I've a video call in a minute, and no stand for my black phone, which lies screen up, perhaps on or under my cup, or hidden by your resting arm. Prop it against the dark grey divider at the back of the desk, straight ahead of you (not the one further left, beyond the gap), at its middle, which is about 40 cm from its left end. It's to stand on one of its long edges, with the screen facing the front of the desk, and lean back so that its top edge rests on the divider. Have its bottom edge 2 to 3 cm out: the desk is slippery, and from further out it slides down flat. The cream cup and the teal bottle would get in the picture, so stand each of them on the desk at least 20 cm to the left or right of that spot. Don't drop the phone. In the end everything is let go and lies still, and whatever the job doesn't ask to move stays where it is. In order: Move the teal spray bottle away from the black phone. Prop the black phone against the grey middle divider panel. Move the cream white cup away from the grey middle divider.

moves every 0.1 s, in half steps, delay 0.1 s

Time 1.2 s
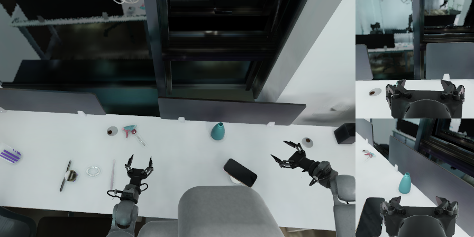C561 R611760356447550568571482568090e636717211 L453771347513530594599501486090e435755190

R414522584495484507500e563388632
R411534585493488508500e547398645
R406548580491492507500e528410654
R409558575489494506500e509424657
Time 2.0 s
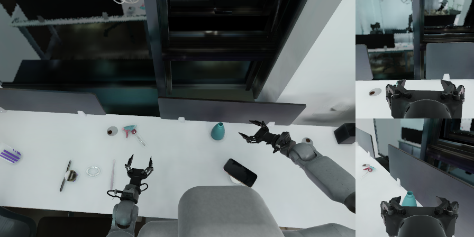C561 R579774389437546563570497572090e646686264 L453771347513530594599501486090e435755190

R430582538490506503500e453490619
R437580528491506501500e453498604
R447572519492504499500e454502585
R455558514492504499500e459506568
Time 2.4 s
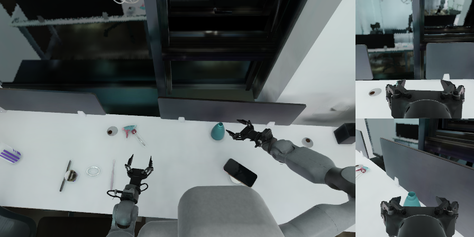C561 R568786397440547564574502568090e639683284 L453771347513530594599501486090e435755190

R468544509494504498500e469506548
R479526504e482504529
R491514501e490502513
R499506502
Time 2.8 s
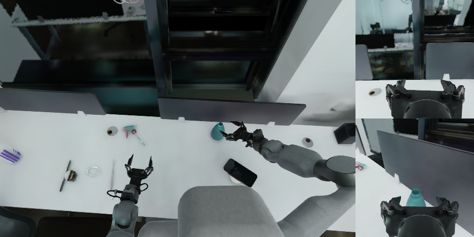C561 R561794399442550564575504566090e633684294 L453771347513530594599501486090e435755190

hold
hold
hold
R482514517500500500460
R466522529500500500460
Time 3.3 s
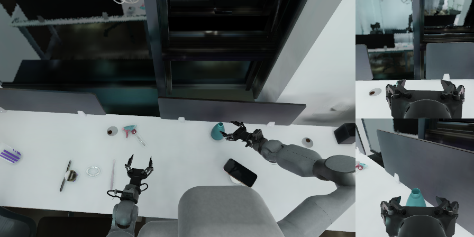C561 R561795399442550564575504566090e633684295 L453771347513530594599501486090e435755190

R456524529500498500470
R462520525500498500489
R473516517
R485508509500500500461
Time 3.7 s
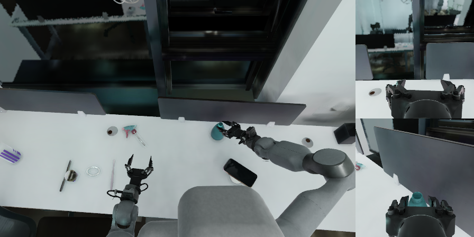C561 R555799405442550564575504566051e627687302 L453771347513530594599501486090e435755190

R495502502500500500462
R499498502500500500472
R499498502500500500479
R499498502500500500479
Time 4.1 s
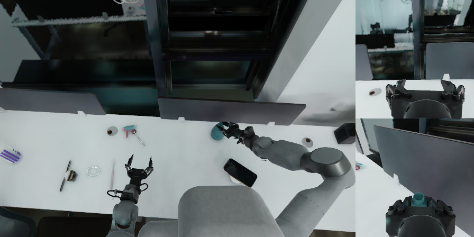C561 R553800405442550564575504566034e626688303 L453771347513530594599501486090e435755190

R499498502500500500479
R499474502
R499448502
R501454503
R502480501
hold
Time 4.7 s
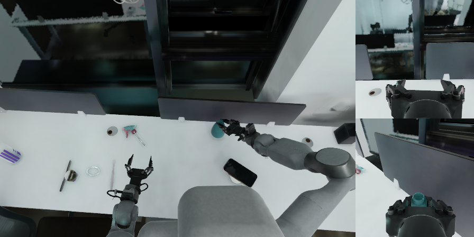C561 R553793406442550564575504566033e628685301 L453771347513530594599501486090e435755190

hold
hold
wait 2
R516498493
R532498490
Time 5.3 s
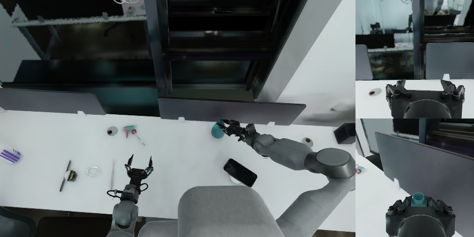C561 R553794405442550564575504566033e628685301 L453771347513530594599501486090e435755190

R569498481
R598498473
R622498470
R630496469
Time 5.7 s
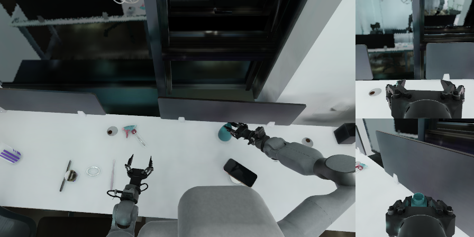C561 R566794400441550563574505567033e634684293 L453771347513530594599501486090e435755190

R630496469
R631496470
R630498469
R630498469
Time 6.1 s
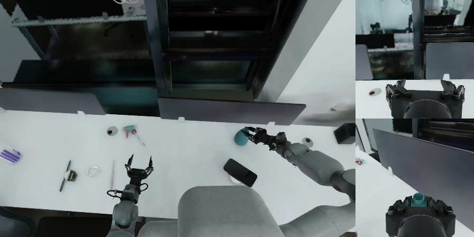C561 R589793393440550563574505567033e641684281 L453771347513530594599501486090e435755190

R628498466
R630498467
R630498467
R629502464
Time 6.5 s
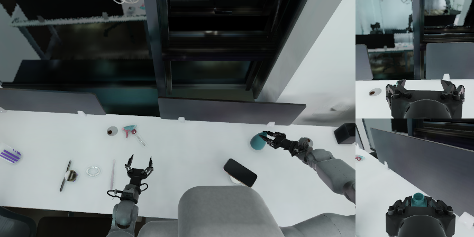C561 R612792386440550563574505567033e644686273 L453771347513530594599501486090e435755190

R605514470
R583526478
R547534487
R524538495
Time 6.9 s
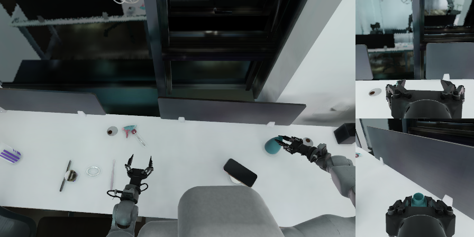C561 R630794380441549564575504566033e645688272 L453771347513530594599501486090e435755190

R508530497
R503520497
R502508501500500500517
R499502502500500500517e502508496
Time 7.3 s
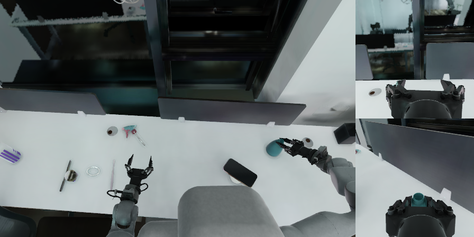C561 R633799379442550564575504565034e643691275 L453771347513530594599501486090e435755190

R499500502500500500515e502508494
R502500501500500500505
hold
hold
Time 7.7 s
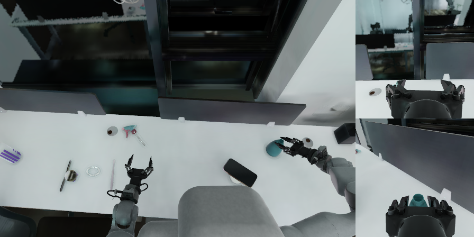C561 R633799379442550564575504566049e643692275 L453771347513530594599501486090e435755190

hold
hold
hold
hold
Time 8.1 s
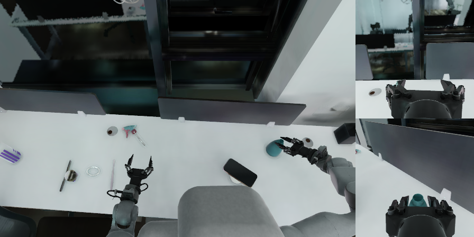C561 R633799379442550564575504566050e643692275 L453771347513530594599501486090e435755190

hold
R507488492500500500515
R512474486500500500515
R508458469499500497535
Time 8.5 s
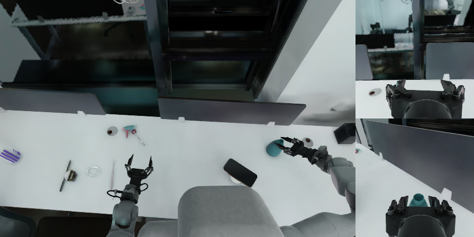C561 R633799379441551563575504566054e643692275 L453771347513530594599501486090e435755190

R497452455496500494528
R456468449495498487518
R419488449492496482505
R389496448492494482500
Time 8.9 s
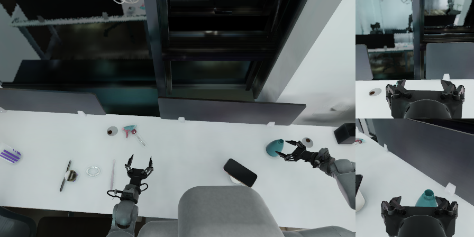C561 R633796369445560558574502567088e648688258 L453771347513530594599501486090e435755190

R388496452492494482500
R386502447491492481500
R386508445487490479500
R384512441487490479500
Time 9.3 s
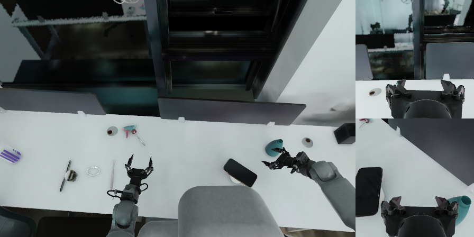C561 R611800356456576548570496571089e649693239 L453771347513530594599501486090e435755190

R384516440486490477500
R389516439485490479500
R394514443486488481500
R411514453489490485500
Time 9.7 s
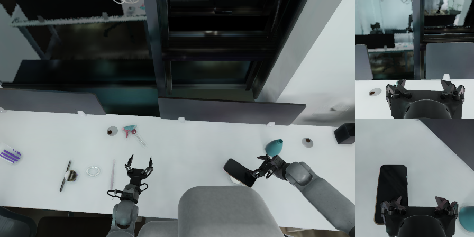C561 R593804345468587537566492575089e649693240 L453771347513530594599501486090e435755190

R426512459490490487500
R449508471492494493500
R465506481495494496500
R484504491
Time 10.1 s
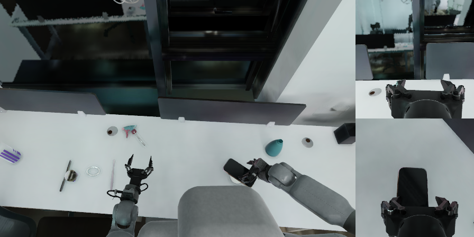C561 R581806338474591531562492578089e649689249 L453771347513530594599501486090e435755190

R492502494
R495500496
R495500496
R495500496
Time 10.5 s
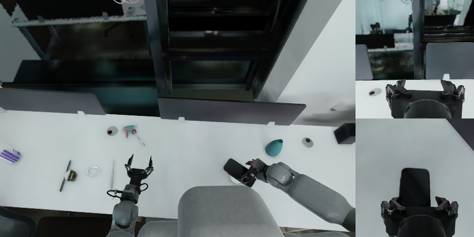C561 R580806337474592530561492579089e649689251 L453771347513530594599501486090e435755190

hold
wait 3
R496500498
R493500495
R492502494
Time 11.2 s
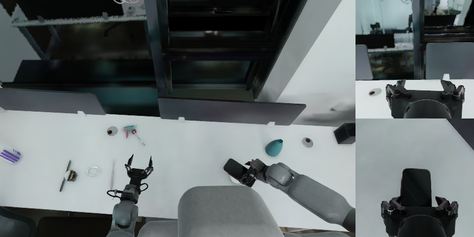C561 R579806337474592530561492578089e649689251 L453771347513530594599501486090e435755190

R490502494
R493500495
R496504498
R500508500
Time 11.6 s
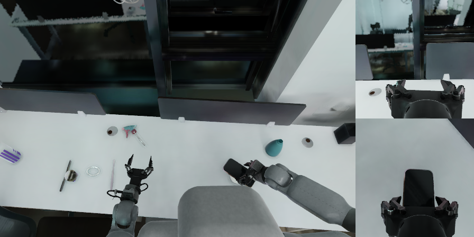C561 R578807336474592530561492579089e649689252 L453771347513530594599501486090e435755190

R502512501
R504512502
R507508505
R507504509
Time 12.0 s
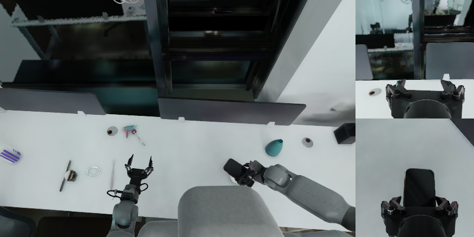C561 R578808336473592530561492579089e649688253 L453771347513530594599501486090e435755190

R508502512
R505502509
R505504504496502505500
R502508501490502509500
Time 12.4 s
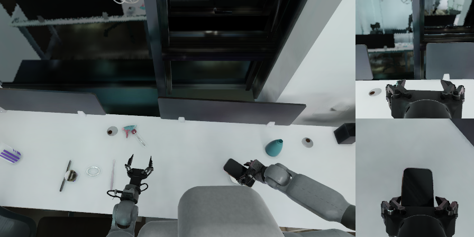C561 R578809337473592529561493579089e648688255 L453771347513530594599501486090e435755190

R505508504489502506500
R504504506491500505500
R501500507493498506500
R503498508
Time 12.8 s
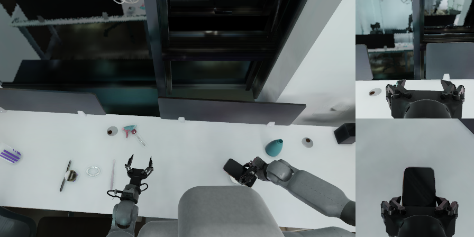C561 R578810336469592523562502579089e648687257 L453771347513530594599501486090e435755190

R503498508
R502498505
R502498505
R502498505
R502498505
R501498503
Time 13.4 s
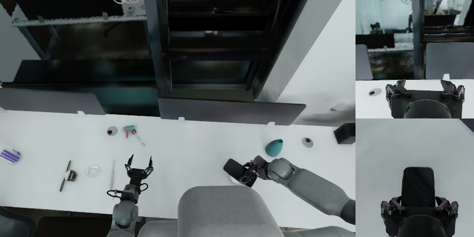C561 R578811336467592521562504579089e648687258 L453771347513530594599501486090e435755190

hold
Re500492504
Re500492506
hold
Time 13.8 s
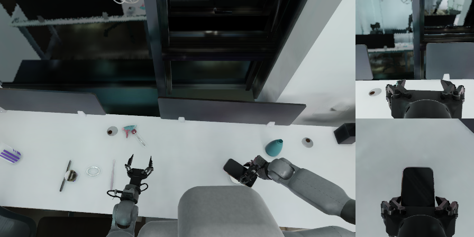C561 R578810336467592521562504579089e648687258 L453771347513530594599501486090e435755190

hold
hold
hold
hold
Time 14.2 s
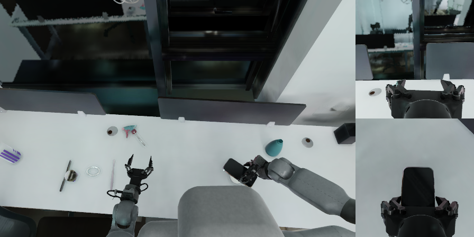C561 R578810337467592522562503579089e648686258 L453771347513530594599501486090e435755190

hold
hold
hold
R500498500
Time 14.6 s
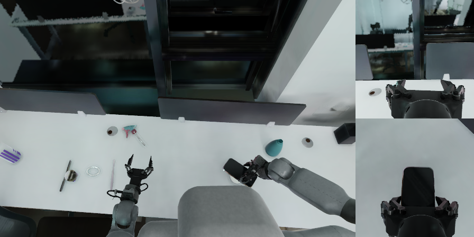C561 R578810337467592522562504579089e648686258 L453771347513530594599501486090e435755190

R500498500500500500481
R500500500500500500481
R502500501500502500486
R502500501500502500486
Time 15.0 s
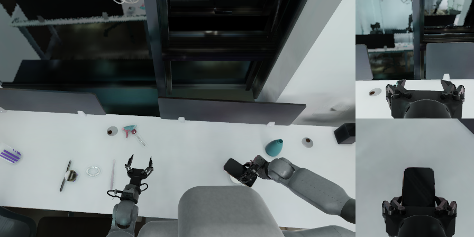C561 R578810337467592522562504579085e648686258 L453771347513530594599501486090e435755190

R500500500500500500485
R500488500
R500476500
R498478506
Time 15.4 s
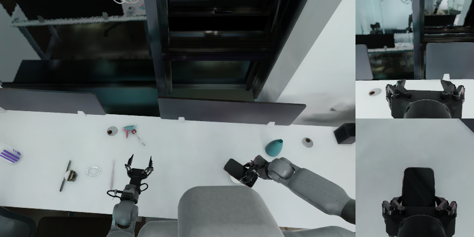C561 R579810336468592521562504579085e648686258 L453771347513530594599501486090e435755190

R497488507
R498496504
R497496503
R497496503
R497496503
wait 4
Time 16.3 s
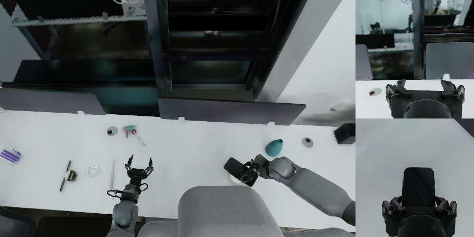C561 R578807337467592522562504579085e648687256 L453771347513530594599501486090e435755190

R498492516505498498490
R495484533510496496490
R489470569521490491490
R486462598531484489490
R484466612537480485490
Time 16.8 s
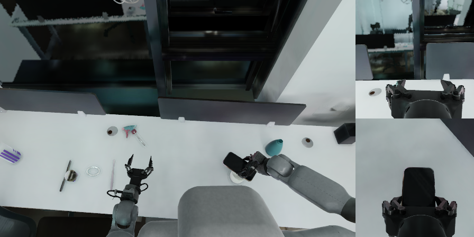C561 R577803346469590530558493581085e647685260 L453771347513530594599501486090e435755190

R487480611537482483490
R485496604537480485490
R485504600537480485490e467478586
R489510599537482483490e462486586
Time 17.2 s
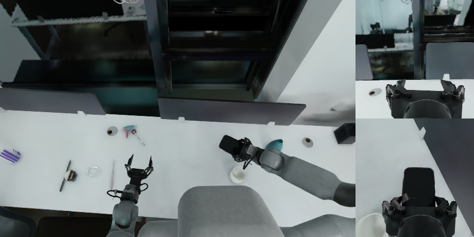C561 R574798370472581551546465581085e644681273 L453771347513530594599501486090e435755190

R486510598535480482490
R487518596535480482490
R486522598537480483490
R485544589537480483490
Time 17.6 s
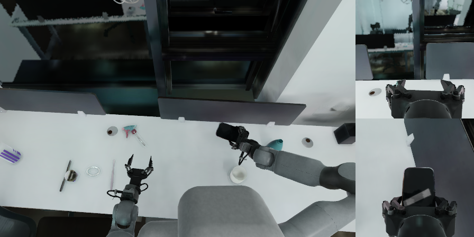C561 R572797389473570567533442574085e637680287 L453771347513530594599501486090e435755190

R487560583537482483490
R487580568533482483490
R486586559530482484490
R490580546524486488490
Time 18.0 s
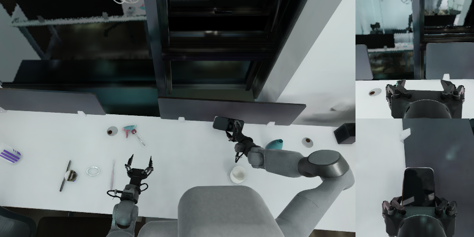C561 R569806410470550581515418556085e625693304 L453771347513530594599501486090e435755190

R492570536519490491490
R493548523514492493490
R492530514509494495490
R497514507
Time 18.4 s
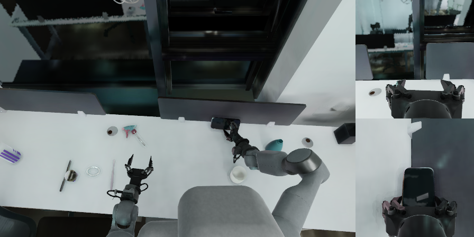C561 R568816416467542585508412547085e616705310 L453771347513530594599501486090e435755190

R498504504
hold
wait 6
R500500504
R501500507
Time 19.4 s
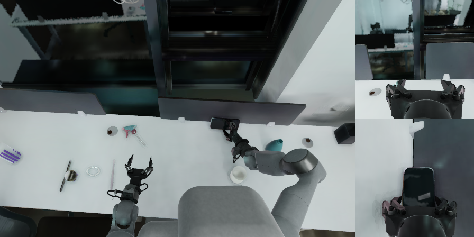C561 R567817417466541585506411545085e614707311 L453771347513530594599501486090e435755190

R501500509
R501502509
R501502509
R501502509
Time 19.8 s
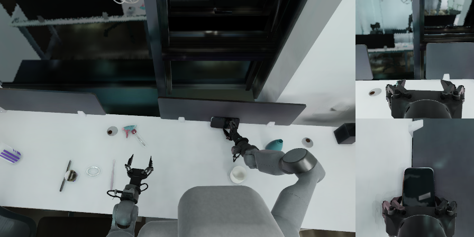C561 R567817419466541585506411545085e614708311 L453771347513530594599501486090e435755190

R501500509
R500500500
hold
R501500498
